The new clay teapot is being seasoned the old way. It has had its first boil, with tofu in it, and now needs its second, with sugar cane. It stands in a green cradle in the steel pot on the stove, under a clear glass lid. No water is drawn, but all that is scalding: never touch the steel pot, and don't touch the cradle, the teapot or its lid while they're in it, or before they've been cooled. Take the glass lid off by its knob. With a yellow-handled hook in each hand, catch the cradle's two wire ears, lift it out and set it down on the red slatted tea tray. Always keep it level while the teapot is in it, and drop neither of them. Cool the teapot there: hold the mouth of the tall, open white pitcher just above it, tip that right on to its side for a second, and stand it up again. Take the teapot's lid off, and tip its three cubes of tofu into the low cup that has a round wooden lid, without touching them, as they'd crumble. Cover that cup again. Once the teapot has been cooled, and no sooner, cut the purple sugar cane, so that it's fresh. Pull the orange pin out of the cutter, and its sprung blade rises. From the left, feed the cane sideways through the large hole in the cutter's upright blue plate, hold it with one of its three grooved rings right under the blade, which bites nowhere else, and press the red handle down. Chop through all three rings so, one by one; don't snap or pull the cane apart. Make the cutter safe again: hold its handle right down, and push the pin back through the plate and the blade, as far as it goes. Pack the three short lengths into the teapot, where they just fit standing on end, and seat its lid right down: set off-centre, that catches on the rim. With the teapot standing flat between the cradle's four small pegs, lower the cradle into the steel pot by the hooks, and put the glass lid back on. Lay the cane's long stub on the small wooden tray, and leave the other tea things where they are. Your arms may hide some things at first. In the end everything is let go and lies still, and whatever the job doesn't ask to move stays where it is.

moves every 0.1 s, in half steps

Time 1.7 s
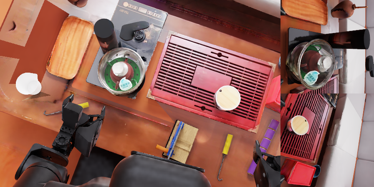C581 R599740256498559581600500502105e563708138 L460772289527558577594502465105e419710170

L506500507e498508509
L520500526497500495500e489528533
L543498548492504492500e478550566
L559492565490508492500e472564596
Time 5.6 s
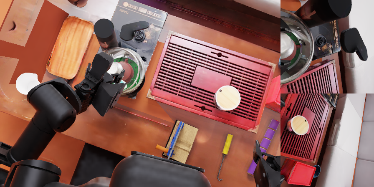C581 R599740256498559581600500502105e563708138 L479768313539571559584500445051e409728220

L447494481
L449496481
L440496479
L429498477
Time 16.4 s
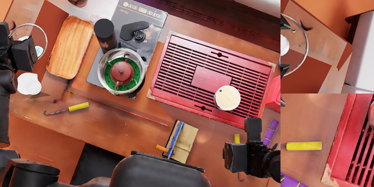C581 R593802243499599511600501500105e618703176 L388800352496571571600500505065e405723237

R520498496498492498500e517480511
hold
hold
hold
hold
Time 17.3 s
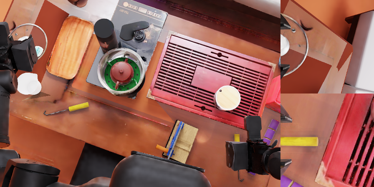C581 R594807245500599511600500502064e618704179 L388800352496571571600500505065e405723237

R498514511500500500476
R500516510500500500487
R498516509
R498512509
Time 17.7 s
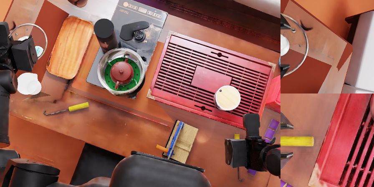C581 R594810247500599510600500502040e616707181 L388800352496571571600500505065e405723237

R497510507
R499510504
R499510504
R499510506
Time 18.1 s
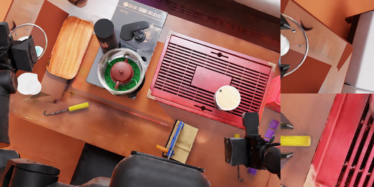C581 R595812248500599510600500502040e615709182 L388800352496571571600500505065e405723237

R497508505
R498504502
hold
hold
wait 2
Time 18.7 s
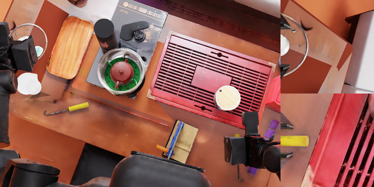C581 R595813249500599510600500502040e615709183 L388800352496571571600500505065e405723237

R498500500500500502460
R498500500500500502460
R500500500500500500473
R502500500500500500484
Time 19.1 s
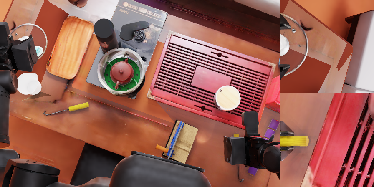C581 R594813249499599510600500502017e615710183 L388800352496571571600500505065e405723237

R500500500500500500484
R500500500500500500484
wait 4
R485496505502498502490e498502498
R442482523510494510490e493508495
R379458545521488520490e484516491
R329428559529484530490e477522489
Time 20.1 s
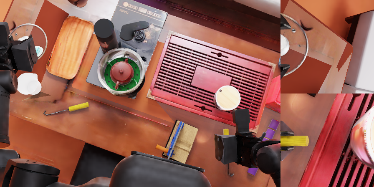C581 R579807255490597520599509508017e613711182 L388800352496571571600500505065e405723237

R297394564535482537490e470526486
R286364558540480542490e466528485
R290334549543482544490e464528484
R309316534543484544490e464526484
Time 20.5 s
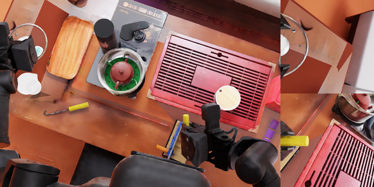C581 R537778266459581542591532526017e606717179 L388800351496571571600500505065e405723237

R336312520540486540490e466524485
R375328507535490535490e470520486
R412360499526492527490e477514487
R450412495516496517490e484508491
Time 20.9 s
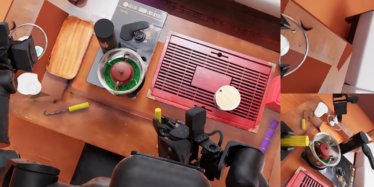C581 R514748268440560554580544541017e601720177 L388800351496571571600500505065e405723237

R481462498508498507490e495502495
R496490499
hold
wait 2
R500498510502502502490e496502501
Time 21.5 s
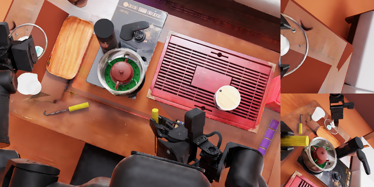C581 R513745268439557555579544542017e600721177 L388800351496571571600500505065e405723237

R502502538507508505490e492508508
R506508572512512510490e487514517
R510512598517514513490e482520529
R512510616525514511490e478526538
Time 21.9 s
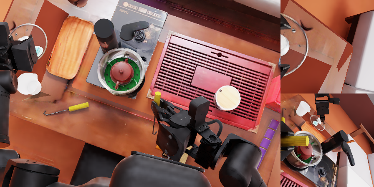C581 R514746284441546566580545540017e597724181 L388800351496571571600500505065e405723237

R509506623533512509490e474528547
R500500619539506508490e471528554
R489498605542498503490e468526558
R474494588545492498490e468522560
